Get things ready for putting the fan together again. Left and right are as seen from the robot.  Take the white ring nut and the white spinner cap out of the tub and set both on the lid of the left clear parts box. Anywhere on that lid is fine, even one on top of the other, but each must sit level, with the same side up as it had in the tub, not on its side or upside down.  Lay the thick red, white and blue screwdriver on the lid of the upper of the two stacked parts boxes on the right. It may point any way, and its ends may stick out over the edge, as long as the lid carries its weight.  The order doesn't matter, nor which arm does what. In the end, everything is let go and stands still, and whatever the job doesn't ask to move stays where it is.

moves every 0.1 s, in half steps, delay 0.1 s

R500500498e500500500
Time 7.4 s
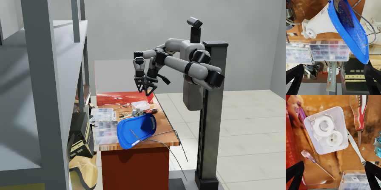C520 R492672748500600496513496401089e545617815 L503644656470595497515501401089e585609607

R501500492498500500500e496498498
R500500484e492496497
R499498474494502497500e489494495
R496496463492504499500e485494492
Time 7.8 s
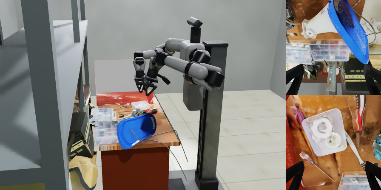C520 R493673746502600495512495401089e544616815 L503644656470595497515501401089e585609607

R495496453490504501500e481494490
R500496448490504499500e479492488
R498494443490504499500e475488487
R499494439490502501500e474484485
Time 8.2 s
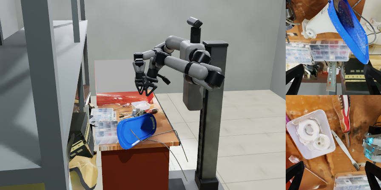C520 R494674737504599490508490401089e540614813 L503644656470595497515501401089e585609607

R503496436490502503500e472482483
R507498434490502503500e472478483
R511500437492500503500e472474481
R513500441493498505500e470470479
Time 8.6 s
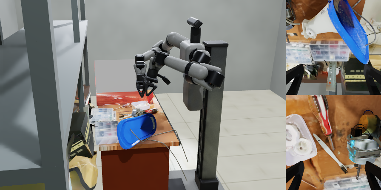C520 R497676726505599485506484401089e535609810 L503644656470595497515501401089e585609607

R516502443495498507500e472468479
R522508450497496510500e474466477
R525512459499494510500e476462477
R524514468501494512500e479458475
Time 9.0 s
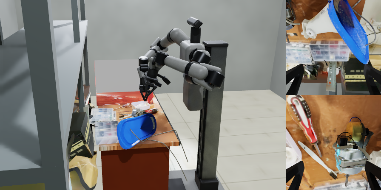C520 R503680718502599484507484402089e531602806 L503644656470595497515501401089e585609607

R523516476500492514500e481456476
R526520487500490514500e485456476
R524522499502490514500e487454476
R521522508504488517500e491454477
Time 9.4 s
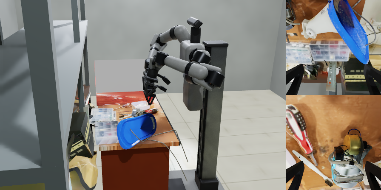C520 R510686717495599486513487402089e529594802 L503644656470595497515501401089e585609607

R518520516506488519500e492456479
R515518524506488517500e494458479
R515516528504488515500e498458482
R508514533504488515500e500460482
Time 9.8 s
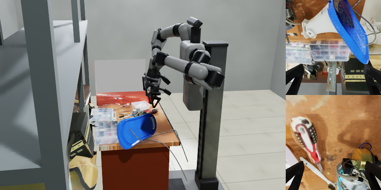C520 R515691725485598490521493402089e528585799 L503644656470595497515501401089e585609607

R508512533504486515500e500464484
R504510533505488513500e500468484
R503506528505490511500e500474486
R501504522503490508500e501478488
